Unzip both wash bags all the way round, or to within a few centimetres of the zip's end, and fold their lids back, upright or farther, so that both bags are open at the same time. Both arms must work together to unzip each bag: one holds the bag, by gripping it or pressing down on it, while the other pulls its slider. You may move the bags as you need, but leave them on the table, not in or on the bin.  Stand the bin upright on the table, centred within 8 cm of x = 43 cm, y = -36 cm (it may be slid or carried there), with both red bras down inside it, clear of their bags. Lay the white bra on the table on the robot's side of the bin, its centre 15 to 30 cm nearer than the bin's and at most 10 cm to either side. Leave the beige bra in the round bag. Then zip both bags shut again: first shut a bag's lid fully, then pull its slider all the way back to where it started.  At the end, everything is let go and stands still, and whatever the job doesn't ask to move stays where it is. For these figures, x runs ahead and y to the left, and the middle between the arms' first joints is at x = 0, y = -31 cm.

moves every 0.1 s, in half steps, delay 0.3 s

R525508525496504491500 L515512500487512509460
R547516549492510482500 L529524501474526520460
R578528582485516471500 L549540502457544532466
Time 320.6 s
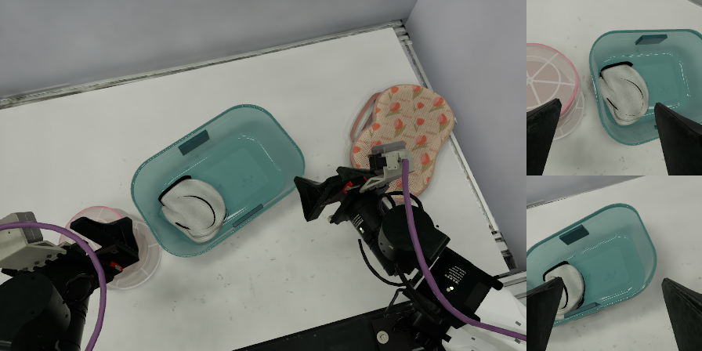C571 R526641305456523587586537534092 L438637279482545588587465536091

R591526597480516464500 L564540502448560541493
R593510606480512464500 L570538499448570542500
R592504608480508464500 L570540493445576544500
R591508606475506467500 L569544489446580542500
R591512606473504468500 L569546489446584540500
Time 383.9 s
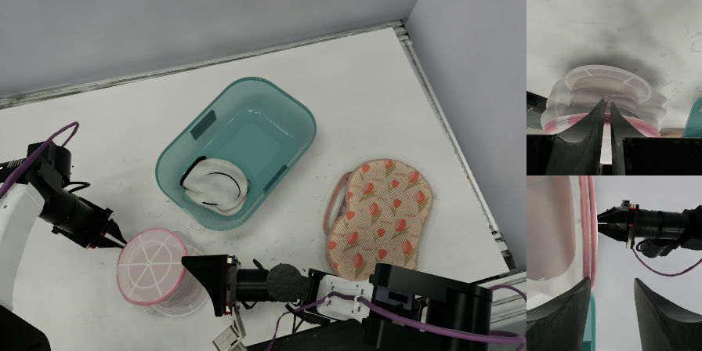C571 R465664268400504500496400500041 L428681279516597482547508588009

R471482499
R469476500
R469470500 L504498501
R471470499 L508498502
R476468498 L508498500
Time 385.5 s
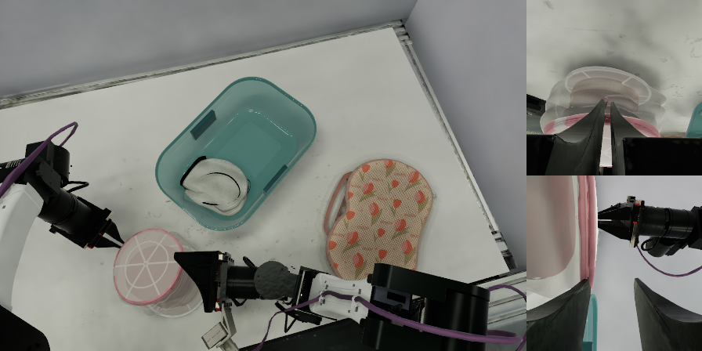C571 R462665270400508503492400500041 L427681279514597483548509587009

R510480492500494508500 L509496498
R515482491500494506500 L509496498
R517484490500494506500 L509496498
R517486490500494506500 L505498497
R513488489500494506500 L501498496
R509488490500494506500 L497498495
R507488489501494504500 L495500497
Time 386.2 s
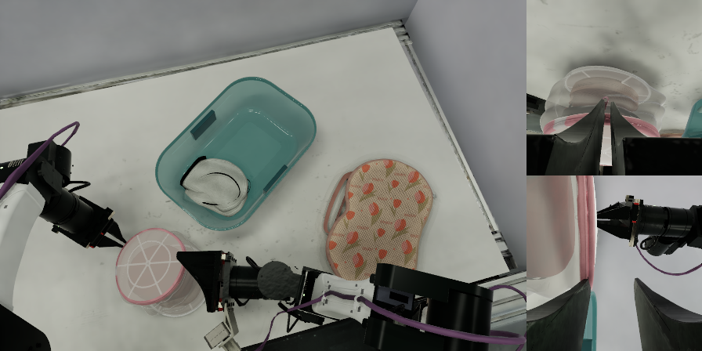C571 R463665270400507504493400500041 L428681279516597483548508587009

R506488491499494504500 L495500497
R504490491499494504500 L495500497
R504490491499494504500 L495500497
R504490491499494504500 L494500499
R504490493 L494502500
R501492494 L493502502
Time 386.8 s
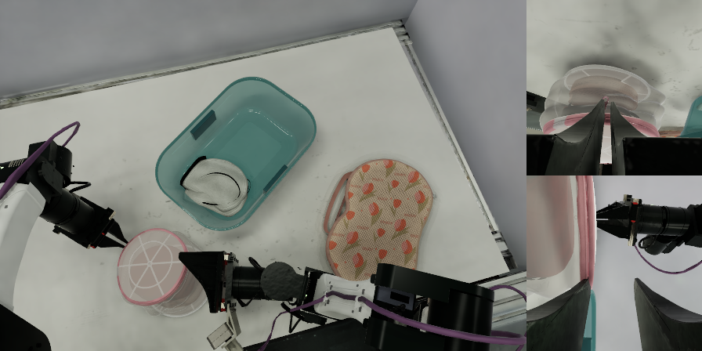C571 R464664270400506503494400500041 L429681279517597482547508588009

R501496496 L491504504
L490504506
L491504504
L491504504
L493504504
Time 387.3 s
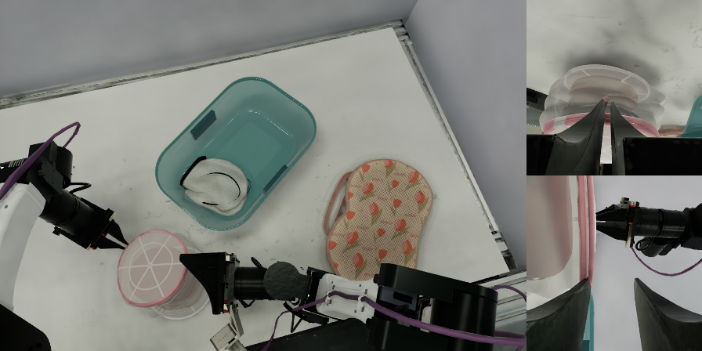C571 R465663269400505501495400500041 L429680278518597481547509588009

L493504504
L493504504
L494502500
L496500499
R501504504 L497500497
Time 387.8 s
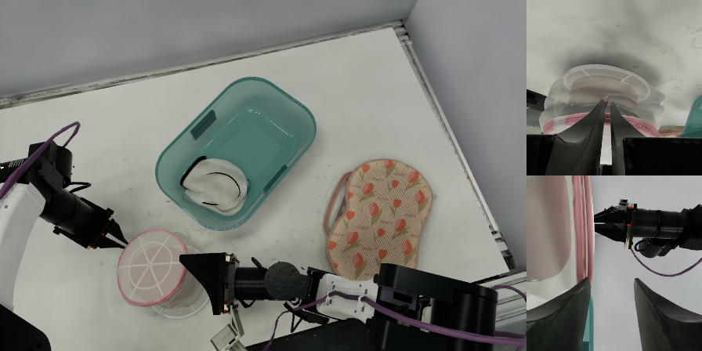C571 R465663268400504500496400500041 L429681279518597482547508588009

R501504504 L497500497
R501504504 L497500497
R501504504 L497500497
R501502504 L497500497
R499502504 L497500497
R499502504
R497498503
R493494504
R489490503
R484484504
R480476507
R473468508
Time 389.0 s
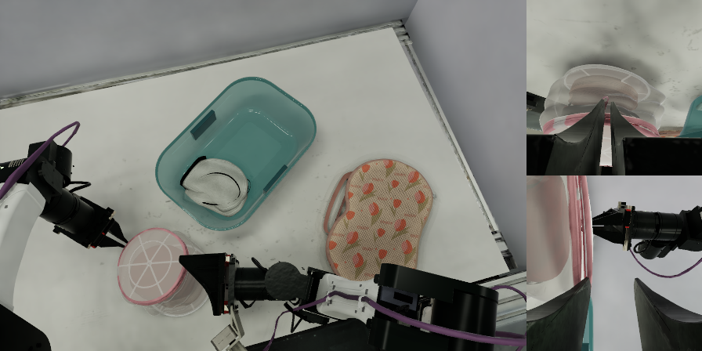C571 R465663268400504500496400500041 L429681279517597483547507588009

R467462508
R461460509
R455462507
R450464504 L506498501
R446466503 L510498501
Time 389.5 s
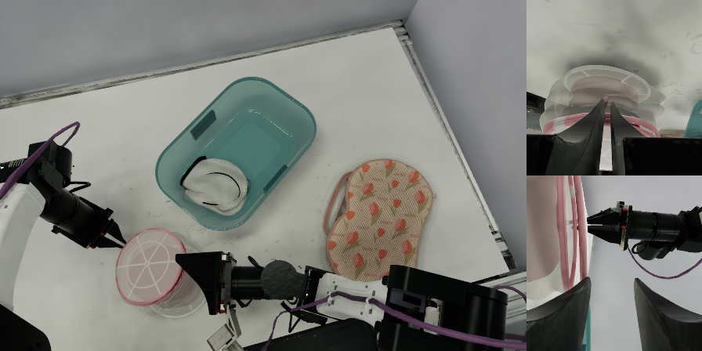C571 R463660269400505500495400500041 L428681279515597482547509588009

R444470500 L512496501501500494492
R439478497498498491500 L514496502501498494492
R435488496497496487500 L514496502501498494492
R437504494498496485500 L514496502500498494492
R442518493496496483500 L512496501500498494492
